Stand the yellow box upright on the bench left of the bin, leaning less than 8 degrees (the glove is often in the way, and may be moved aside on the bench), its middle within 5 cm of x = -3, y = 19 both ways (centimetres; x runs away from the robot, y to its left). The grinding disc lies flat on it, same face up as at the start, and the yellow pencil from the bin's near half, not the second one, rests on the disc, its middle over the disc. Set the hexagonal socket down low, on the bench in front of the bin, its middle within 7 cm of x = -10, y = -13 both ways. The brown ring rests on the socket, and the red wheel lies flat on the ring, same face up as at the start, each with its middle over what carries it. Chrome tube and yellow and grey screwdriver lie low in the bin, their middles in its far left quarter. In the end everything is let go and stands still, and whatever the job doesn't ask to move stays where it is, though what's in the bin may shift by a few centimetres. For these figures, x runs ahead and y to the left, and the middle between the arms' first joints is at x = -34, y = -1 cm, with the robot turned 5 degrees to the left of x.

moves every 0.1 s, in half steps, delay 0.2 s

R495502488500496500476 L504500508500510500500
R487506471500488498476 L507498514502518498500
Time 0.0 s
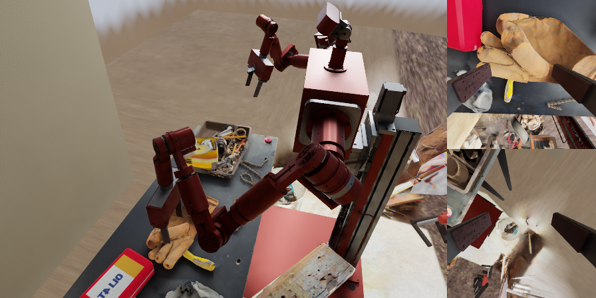C539 R533680590476597502468490594094e573658620 L459692395501600498528502596094e490666368

R476512451500478496490 L519498531504538498500
R469516434500472494500 L528496545504556498500e487480481
R465516426500470494500 L533496556504566496500e481472481
R463516424500468496500 L535494556504572496500
R463516424500468496500 L535496562506576496500
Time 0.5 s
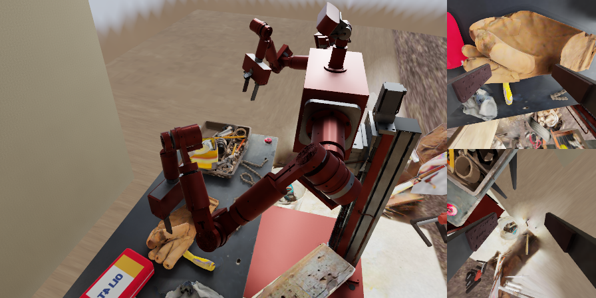C539 R528683580479598500454490588072e566659615 L464692404502600500559499581094e489665368

R465518424500468494500 L535496562506576496500
R465518424500468494500 L533502558506570496500e482474507
R465516424498470494500 L530506553506566496500e484474505
R465516424498470494500 L526510543504556498500
R468516422500468494500e459508432 L524514541506548500500
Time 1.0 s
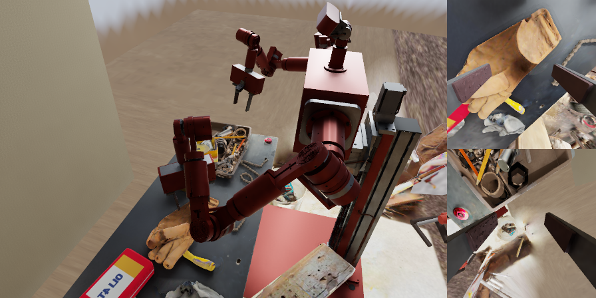C539 R519688561485599496431493572072e554659604 L473692420507600504597493523094e486660371

R468516422500468494500e461510426 L528528551510556504500
R468516422500470494500 L533538560512568505500
R467516426500470494500 L533542558512566505500
R467516426500470496500 L530540551512560505500
R477512443500478496500e481508437 L520530535508542502500
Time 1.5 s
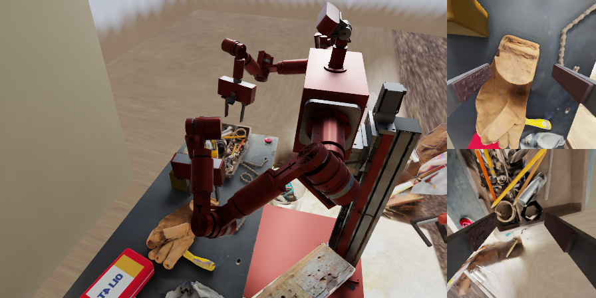C539 R510692543493600493414497550072e545659590 L482698434508599508594495465094e486661375

R486506459500484498500e491514444 L511518521504524502500
R497504476498492498500 L504508508502510502500
R501500488
R500498492
R502500492
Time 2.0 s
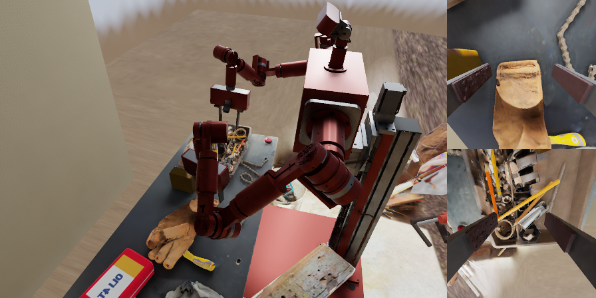C539 R505694533496600493407499537072e541659579 L486704441508599511580500440094e488664376

R502500494
R502500494
R500500496
hold
L502512508498502500500
L503526516
L501536512
L500542506500502500500
L492528490e518524495
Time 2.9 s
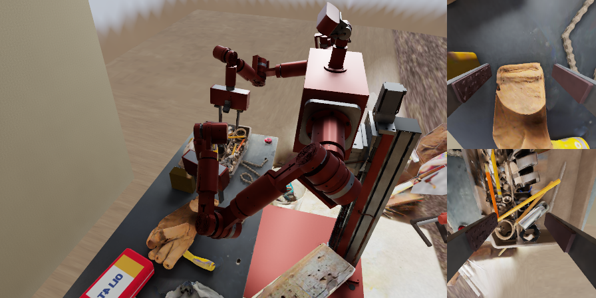C539 R505694533496600493407499537072e541659579 L486707443508599511580500440094e488665377

L485510477e515518489
L483502477
L483500479
L491500488500500500465
L498500496500500500465
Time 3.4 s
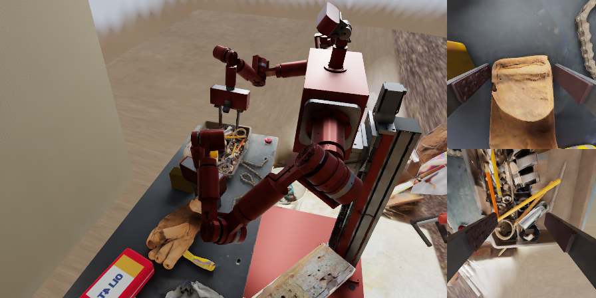C539 R505694533496600493407499537072e541659579 L483712440508599510579500439094e491669375

L500500500500500498469
L500500500500500498469
L500500500500500500469
hold
hold
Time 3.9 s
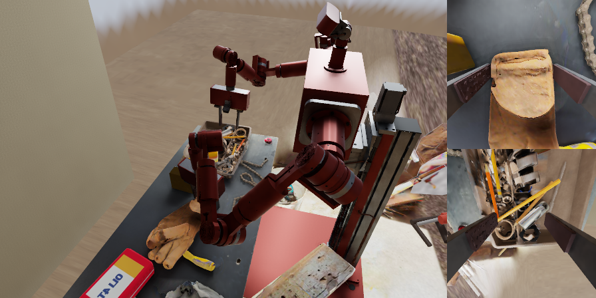C539 R505694533496600493407499537072e541659579 L483712439509599510579500439091e491669374

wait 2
L508498508500504500490
L517494517500508500490
L521494519500514500490
L519496519502518500490
L515498513500520500490
L514500509500520500490e507508520
L506500504500524500490e507508516
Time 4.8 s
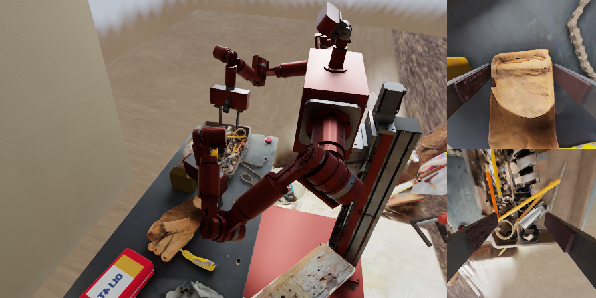C539 R505694533496600493407499537072e541659579 L486711442510599510572500431091e491668377

L500500498500526500490
L490500492500524500490
L485500485500522500490
L479500479500520500490
L473500477500522500490e497494488
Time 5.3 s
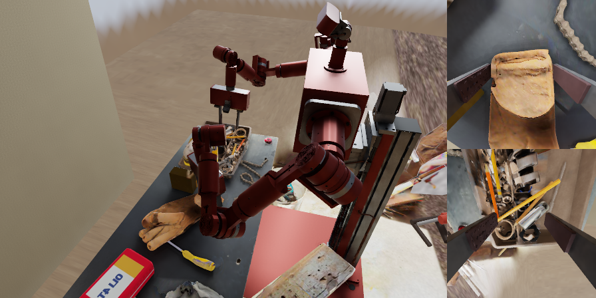C539 R505694533496600493407499537072e541659579 L487711442512599507554500416091e490668379

L467500472500520500490e495494484
L461500468500516500490
L454502462500516500490
L450506458500516500490
L460506466500512502490
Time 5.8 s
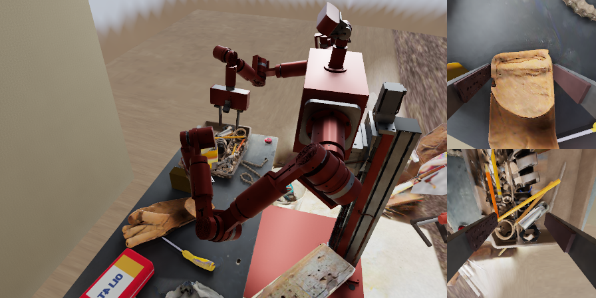C539 R505694533496600493407499537072e541659579 L479711435513599505537500407091e488665374

L473504477500508502490
L487502487500502500514
L494502496
hold
hold
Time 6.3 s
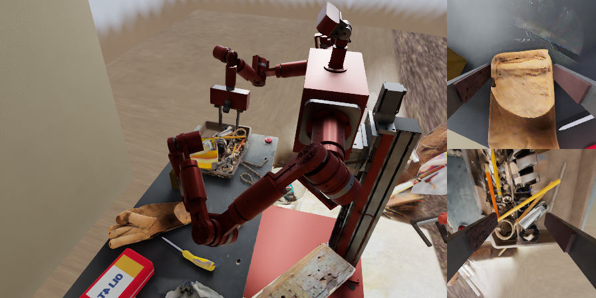C539 R505694533496600493407499537072e541659579 L472712429513599505529501404094e487662369

hold
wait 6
L512492503
L524484507
L530466509
Re505514480 L532450511
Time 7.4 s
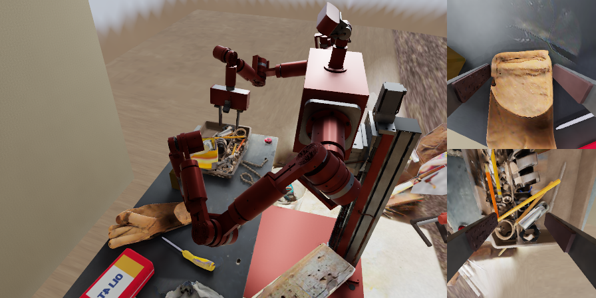C539 R505694533496600493407499537072e541659578 L472711429513599505530501405094e486662369

Re505518476 L519440513
L509438514
L503460512500486500460
L502484508498470498460
L500490508498450496460
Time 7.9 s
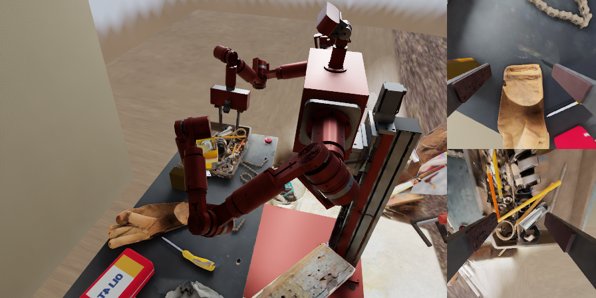C539 R505694532497600492407500537072e541661576 L478699432513599504532500405086e484658374

Re505514478 L499488512498434496460
Re505514478 L501490516498428496460
L501490518498426496470
L501492518498426494485
L499492520498428494500
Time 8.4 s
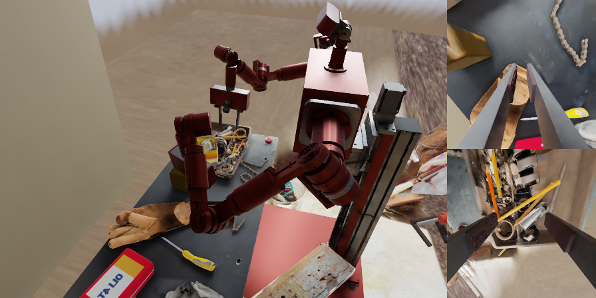C539 R505694533496600492407499537072e542662574 L478695435513599510578496437007e485660377

L501494520498428496500
Re503510484 L501494520498426496500
Re503510482 L501496518498438496500e507510520
L503496516498448496500e505506516
R486500493492496502478 L503498518500462498500
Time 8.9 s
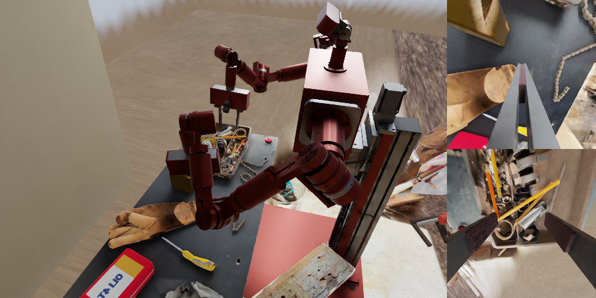C539 R505694533496600492407499537072e542663573 L477693440509598515600491501000e488664383

R471500487486490505478 L505498520502474500500
R449500480474484507491 L516502547506462502500
R433500475466480508500 L527508571510448502500
R427500473464480508500e502504494 L534512586514440503500
R429500471464478508500e499500486 L536514592516436505500
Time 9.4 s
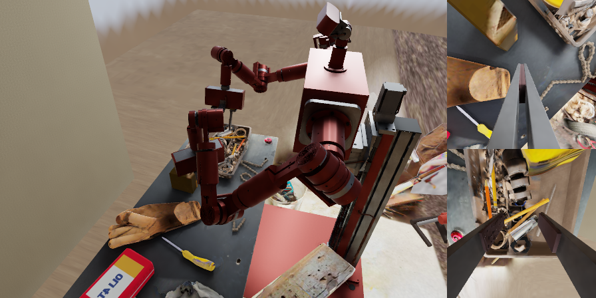C539 R497694529494597477404500527052e542663573 L479694448502598519591490540000e492668390

R441508469468480507500 L524514577518450509500
R449514470470480507500 L511516563518464511500
R460520466470480505500 L497522556523470517500
R468528464472480501500 L491526558529474523500
R477526469478482499500 L492522542523480519500
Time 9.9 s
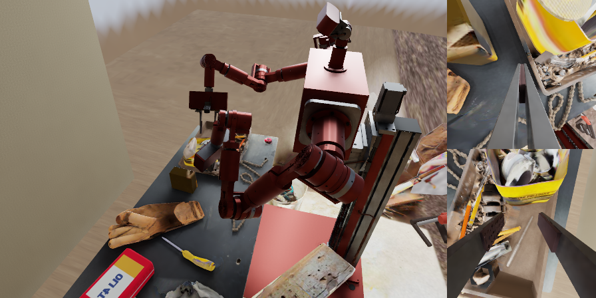C539 R480696521495585447400500508051e541661573 L485697468483593532564486575000e504677400

R485522471482484499500 L495516528515486513500
R495512484490490500500 L497508512508494506500
R502506494 Le516510503
R506504496 Le512506507
R506506496
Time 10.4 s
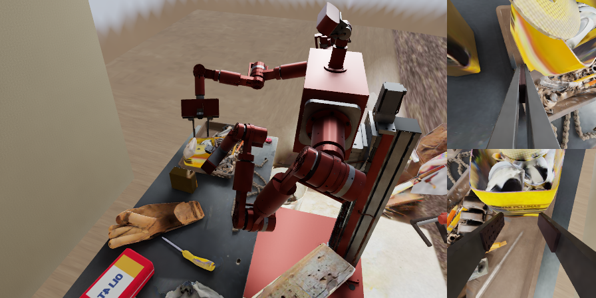C539 R475700515502575434400500497051e538656570 L483701476467584542556481581000e513685398

R506506496
R506506496
R504504498
hold
hold
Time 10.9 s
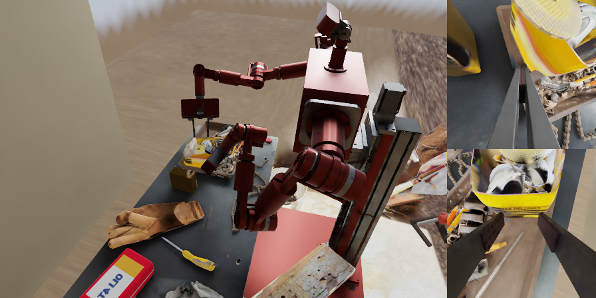C539 R475700515502575434400500496051e538656570 L483701476467584542556481581000e514686398

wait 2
L496500508
L491500516500498500500
R500498492 L491498522500496502500
R499498484 L491498526e515500527
R501500482 L493498522e515500523
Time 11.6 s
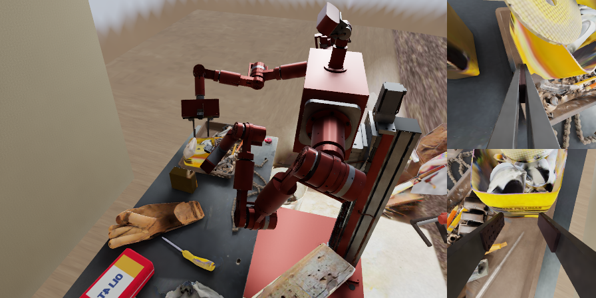C539 R475700515503575434400500496051e538656570 L482702478466584542555482582000e514685400

R501500484 L495500516
R501500486 L497500514
R503500488 L497500514
R502500492 L500498510
R502498494 L500498506
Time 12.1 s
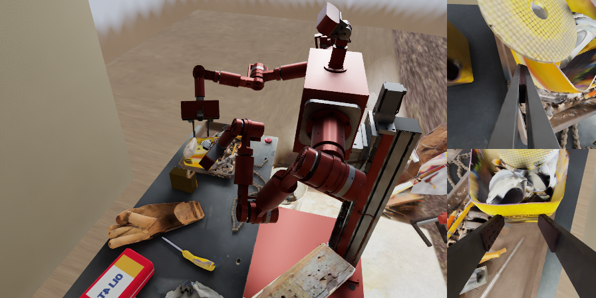C539 R475700512502575434400500496051e538657568 L480702481465585540554483583000e515685404

R500500500 L500500500500500500500
R500500500 L500500500
R502498496 L502500496
R500498502 L502498492
L502498496
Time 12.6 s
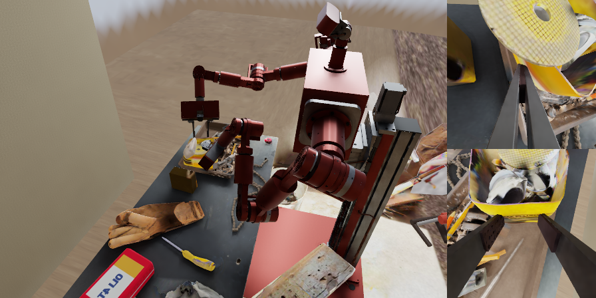C539 R475700511502575434400499496051e538657568 L480702481464585539553484583000e516685404

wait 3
R500500498 L500500504
R500500496 L500500508
L500500504
hold
hold
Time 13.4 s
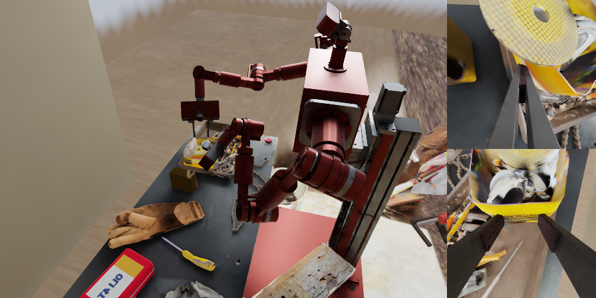C539 R475700511502575434400500496051e538657567 L480702481464585539553484583000e516685404

hold
R500500498 L500500504
R500500496 L500500506
R500498496 L500500504
hold
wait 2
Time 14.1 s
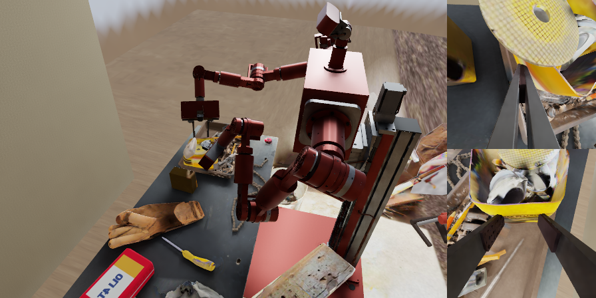C539 R475700511502575434400499496051e538657567 L480702481464585539552484584000e515684405

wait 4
R500494496 L502494504
R502488494 L502488506
R502480492 L500480506502504500500
R500476492 L500474506504506500500
R500468492 L500466506502516500500
R502460494 L500460506502526500500
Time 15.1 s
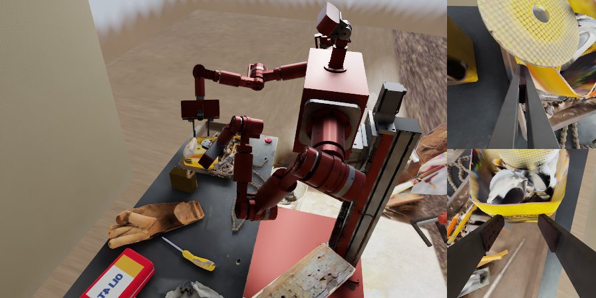C539 R475698511502576435400500497051e538656567 L480700481465586539553484583000e514683406

R502454492 L500454504504532500500
R502450492 L502450502504534498500
R511456488498502500500 L506456496504536498500e449468476
R517464483498504500500 L510462494504538500500e450470466
R521476481496508500500 L508474490506534500500
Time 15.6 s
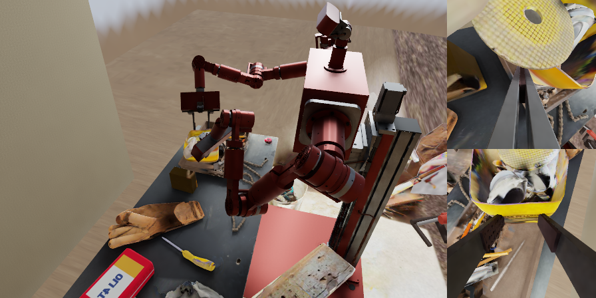C539 R476688510503576435400501497051e536654565 L480690480478586547573483567000e507678404

R523484481494512502500 L508482492508532500500
R517492485496508502500 L506490496506522500500
R517496485496508500500 L508492496506520500500e476488463
R521494483496510500500 L512492493508524500500e468482448
R521496481496510500500 L510492490506522500500
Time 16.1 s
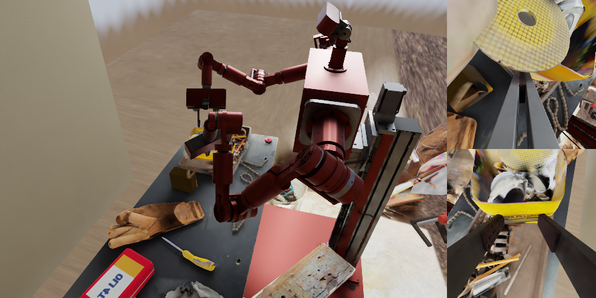C539 R481684507497575434400500504051e540661563 L482686477492584553588481544000e499674396

R521496481496510500500 L510492490506522500500e484488461
R523494479496510500500 L512492491508526500500
R519494481496510500500 L510494494508522500500
R517496481494510502500 L508494492506522500500
R519496477494512502500 L510494490506526500500
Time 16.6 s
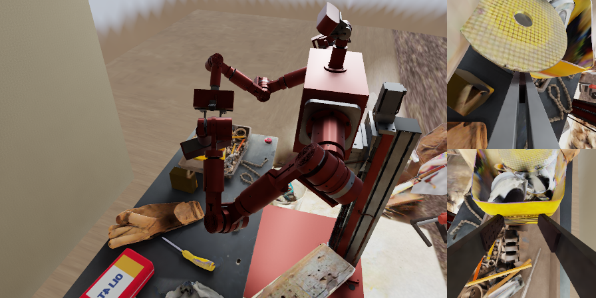C539 R487683503491573433401500513051e545668561 L485685473504582557595480522000e493671384

R517496479496510500500 L510494492506522498500
R513498477496508500500 L509494488506516498500
R513498473496508500500 L509494486506512498500
R515496471496510500500e516518497 L511496484506510498500
R515496471496510502500e518518501 L511496484506512498500
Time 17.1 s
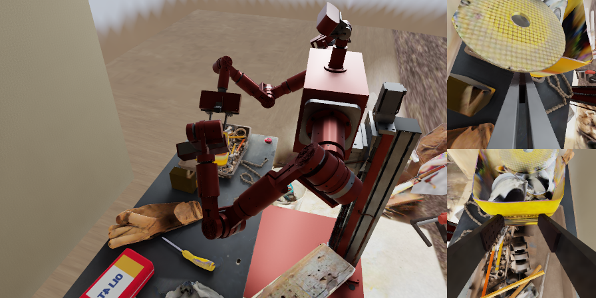C539 R491683499484571431402500522051e550674557 L486685469515580558598480503000e492670379

R513498473496510502500 L511496484506512498500
R507498482 L508494494504506498500
R505496480498504500500 L506496492504504498500e497494478
R507498472498506500500 L507496486506504498500e497496470
R507498468496508502500e512512503 L507496480504506498500
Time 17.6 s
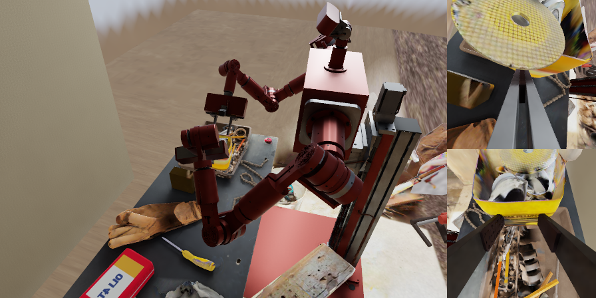C539 R494683493479570432404500529051e554679556 L487685465520578559598479495000e493670374

R507498468496508502500e512512509 L505496480504506498500
R507498470496508500500 L507496482506506496500
R507498468496508500500 L507498482506504496500
R507498468496508502500 L507498482504504498500
R505496472496508502500e506506506 L507496486504504498500
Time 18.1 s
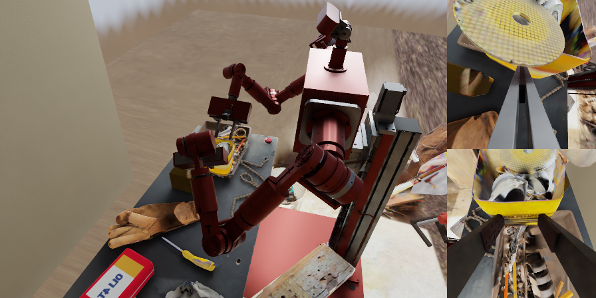C539 R497684487475569432406499535051e557681555 L488686458523577560597479490000e493670366

R505496472496508500500e501504512 L507496486504506496500
R505498470498506502500 L507498482504506496500
R505498468498506502500 L507498482504506498500
R507496468496508502500 L507496482506506498500
R507496468496508502500e506506502 L507496482506506496500e503494468
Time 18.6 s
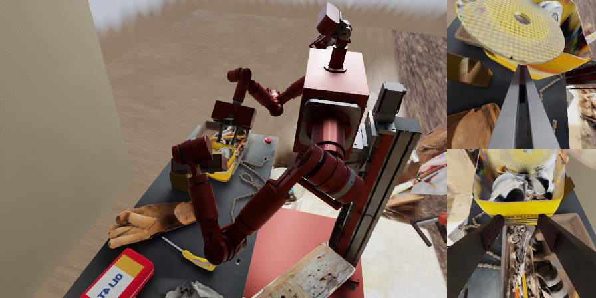C539 R499685480470568433409499541051e560683554 L488686452526576560597478485000e495670361

R507498468496508502500e502502508 L507498482504504496500e503492468
R505498470496508502500 L507498480504504496500
R503496476496506502500 L507496486504504498500
R499500474 L505500488
R497504470e492496506 L503504484
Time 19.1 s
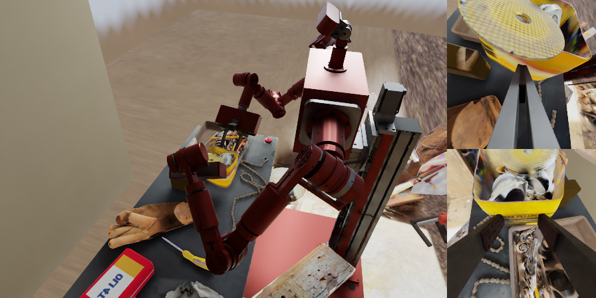C539 R501686473465567434412499547051e561685552 L488687446529574560596478481000e496670354

R497504470e487494511 L503506480
R495504472 L503506480
R495504470498502500500 L503506480504502496500
R495504468 L503506480
R495504470e490494506 L503504482
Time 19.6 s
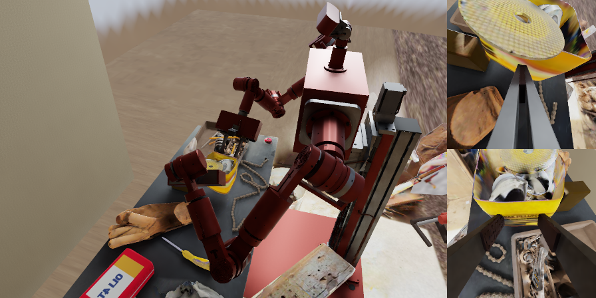C539 R500688467464567435412499548051e561684552 L488689440530574560595478480000e498670349

R497502478e487492515 L505502488
R497506488 L504506498
R496510492 L506512504e504500490
R498512494 L506514504e504500490
R498512496e499502520 L506512504
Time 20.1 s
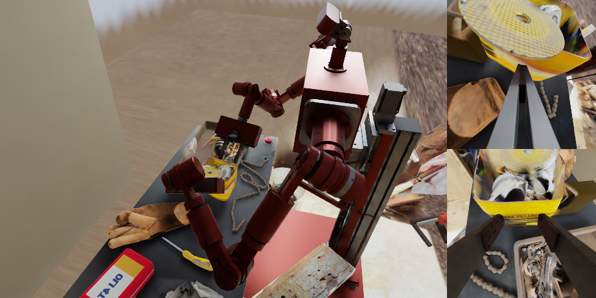C539 R500691462464567435412500548051e560683552 L487692436530574560595478479000e501671345

R498510496e495500524 L506510506
R496506496 L506508504
R498506494 L506506504
R498506494 L506504506
R498504496 L506504506
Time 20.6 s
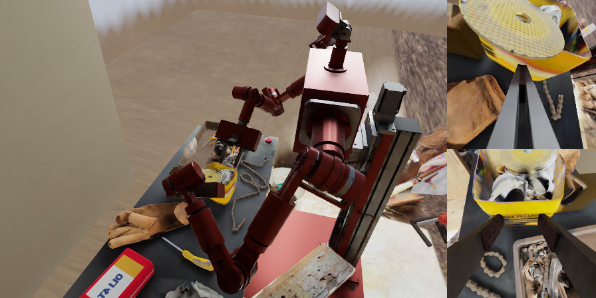C539 R500696462464567435412499548051e560684556 L487697435531574560595478479000e503671344

R498504496e495498516 L504504506
R498502496e493496518 L506502506
R496500496 L506502506
R498500496 L506502506
R498500494 L506500506
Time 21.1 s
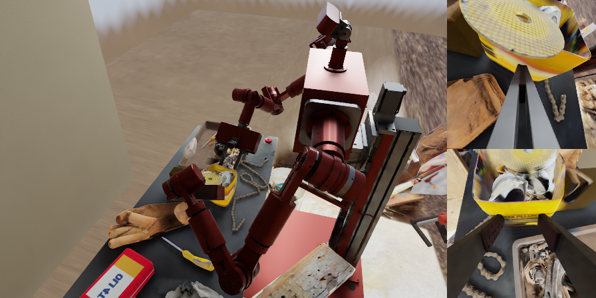C539 R500698462464567435412499548051e560684558 L487699435531574560595478479000e504672343

R498500494 L504498506e496494494
R498498496e495496514 L504500506e496492492
R498498496e493496516 L506500506
R498498496 L506500506
R498498494 L506500504
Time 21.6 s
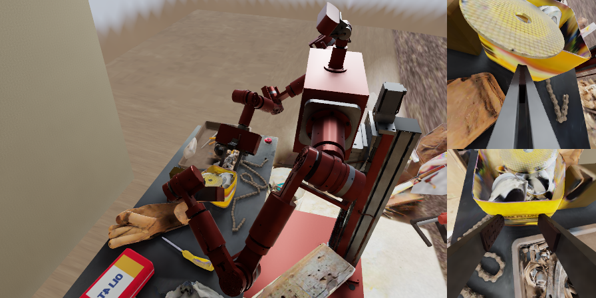C539 R500700462464567435412499548051e560684559 L487700435531574560595478479000e504672342

R498498494 L506498506
R498500496 L506498506
R498500496 L506500506
R498498496 L506500506
R498498494e493496512 L506500506
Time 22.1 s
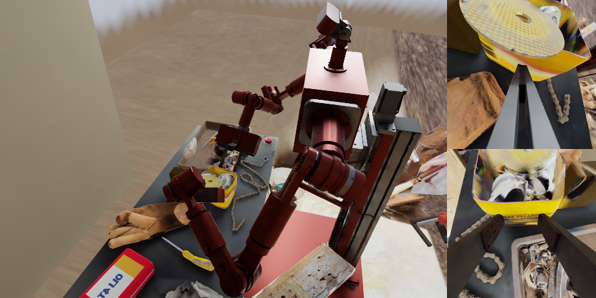C539 R500701462464567435412499548051e560684560 L487702435530574560595478479000e504672342

R498498494e493494514 L504498506
R496494496 L504496506
R498494496 L506496506
R498494496 L506496506
R498494496 L506496506
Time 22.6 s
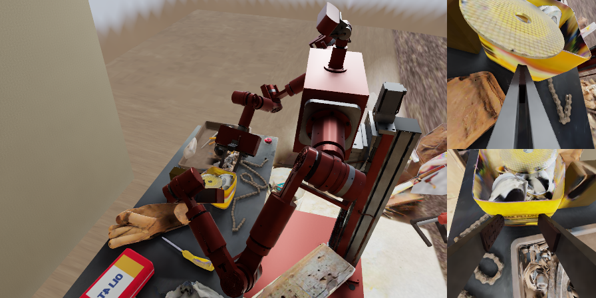C539 R500701462464567435412499548051e559684561 L487702435530573561595478479000e505672342

R498494496 L506496506
R498494496 L506496504
R498494496 L506496504
R498496496 L506496506
R498496496 L506496506
R498494496 L506496506
R498494496 L506496506
R498494496 L506496506
R504496504 L500496496
R509496512 L495496488
R513490523 L489488477
R515484531 L483484467
R518472545500502500509 L476470455
R519460555500502500509 L473456443
R510474577513512489500 L480466449494496500540
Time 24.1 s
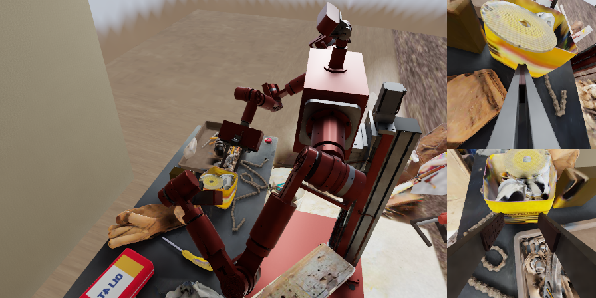C539 R503697466463565433412499548054e560683565 L485698431532571563595477478000e504670339

R500490592523524477500 L490482459488490497540
R493498608529530473500 L494492450472476491533
R493502618531532469500 L497496436457464486513
R492502622531532469500 L499500426449458486500
R492502622533532470500e464458494 L500502420447454486500
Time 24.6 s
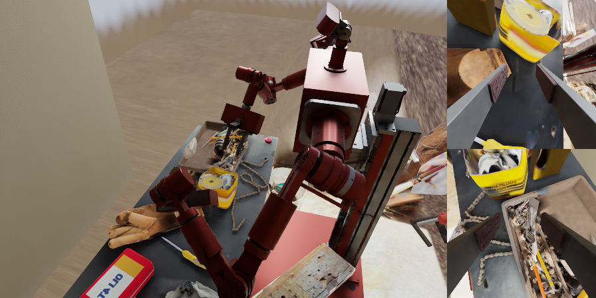C539 R505693490466581453423504564060e553676571 L482692417529578555595469495044e502661332

R493502618533530470500e468464491 L502504420447454486500
R495502614529530469500 L502504422447456484500
R496508594523528475500 L501506442459466488500
R499514572519526481500 L498508458470476493500
R505526566513534481500e504506496 L500516460484476493500
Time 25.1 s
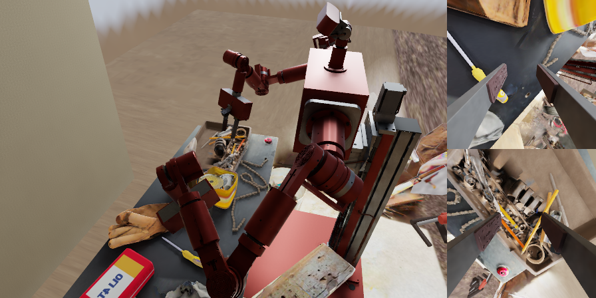C539 R503694521483598486445502584060e544666571 L482694398525594523581466548045e498649328

R509538568509542478500e514520499 L500522456494474496500
R510534549505532482500 L501538442496466498500
R505522532504520490500 L501554430496458498500
R501510514502510496500 L503544444496466498500e555476442
R500502504 L504530464498478498500e534476464
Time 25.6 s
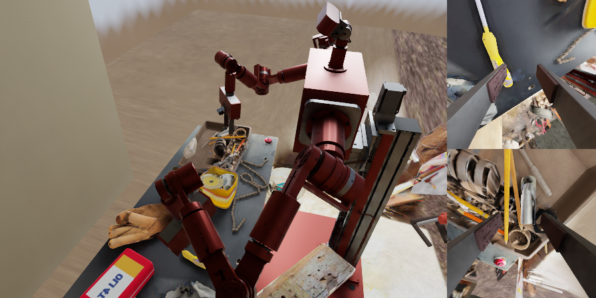C539 R504702537498600499472500596060e544666573 L482701384525595519562469572045e503647321

L501514484500490498500
Re502504490 L500504496
Re502504490
hold
hold
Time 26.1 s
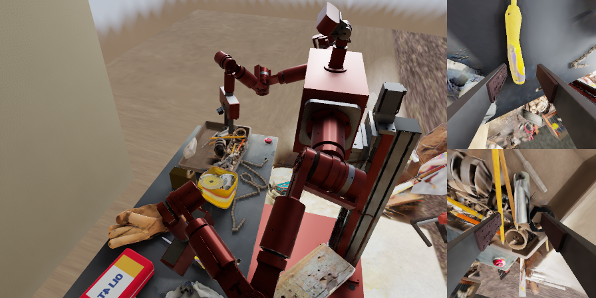C539 R504702539499600500475500597060e545667573 L482706378523595521551470580045e510643313

hold
hold
R500502500500500500473
R498504500502498500473
R498504502502496500487
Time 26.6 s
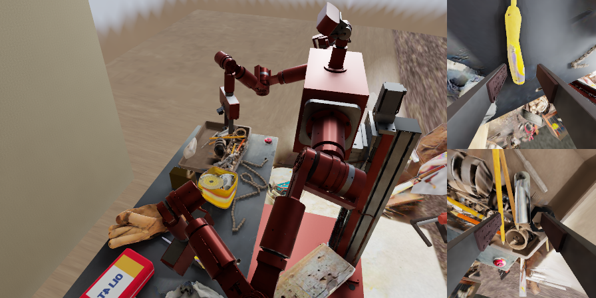C539 R505702539499600500475500597053e545667573 L482706378522595521551470580045e510643313

R498504502
R498504500
R498504500500498498500
R498504502e503506486
R498504502e505508484
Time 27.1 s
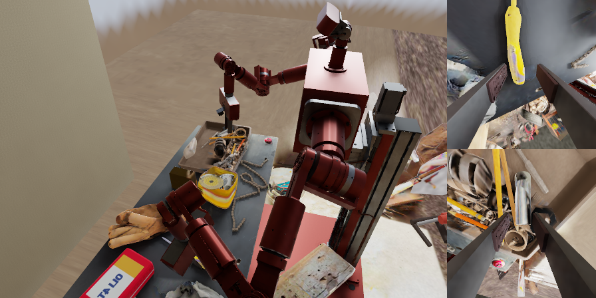C539 R504703539499600500473500596035e545667572 L482706378522595521551470580045e510643313

R500506498
R500504500502498500500
R500504500
R500506500
R500506500
